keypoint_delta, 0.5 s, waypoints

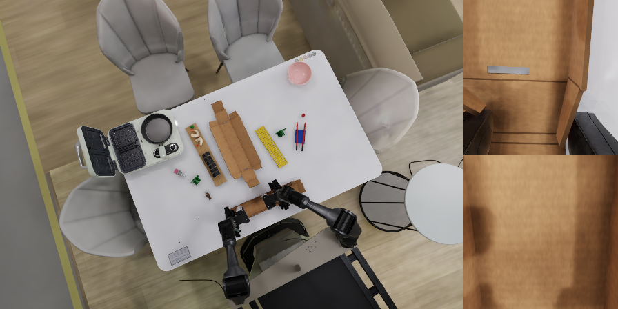R 225 1483 -2, -7 100 -4, -41 1 91, 80. L 4 1472 -115, 18 98 6, 38 -1 -92, 40. Camera 1497, -1 99 15, 100 1 0

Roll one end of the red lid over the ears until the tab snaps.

R501499500499500504501500495 L503492506496500531510498489
